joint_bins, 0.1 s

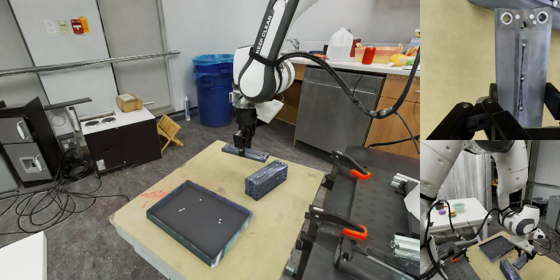R joints -21 34 6 -132 -11 165 -9, 490 -119 -7, -1 1 -100, -7 100 1, 53. Camera 180 489 398, 54 -70 -47, -81 -59 -4

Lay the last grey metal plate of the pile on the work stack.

122 127 132 124 120 130 110 39
